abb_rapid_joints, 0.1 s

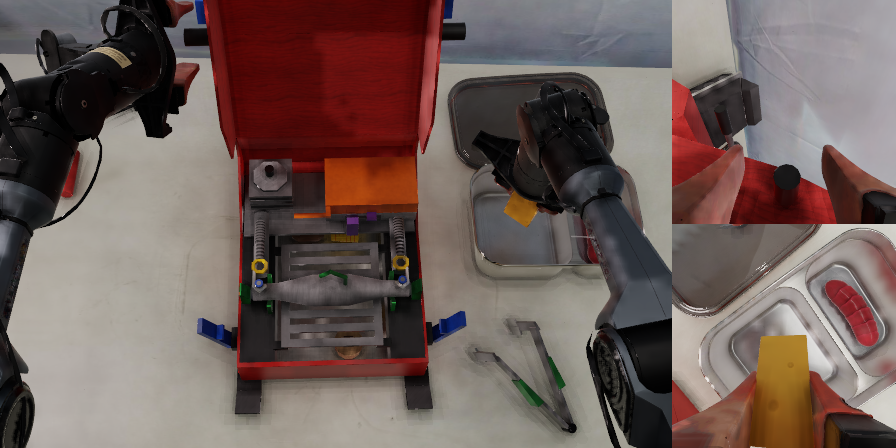R joints 21 126 -105 -8 66 49, 470 -221 113, 18 -12 -98, -57 -82 -1, 33. L joints -8 108 -100 -23 34 -78, 540 181 306, 79 -31 -53, 57 5 82, 57. Camera -5 5 985, 44 1 -90, 3 -100 0
T_ROB_R: MoveAbsJ [20.7,125.6,-105.1,-7.5,66.3,48.9], vmax, fine, tool0;
T_ROB_R: g_MoveTo 33.1;
T_ROB_L: MoveAbsJ [-7.8,107.9,-100.0,-23.3,34.1,-77.7], vmax, fine, tool0;
T_ROB_L: g_MoveTo 57.1;

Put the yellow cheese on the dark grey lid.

T_ROB_R: g_MoveTo 26.6;
T_ROB_L: MoveAbsJ [-5.3,106.1,-99.2,-25.1,35.8,-74.2], vmax, fine, tool0;
T_ROB_L: g_MoveTo 57.7;
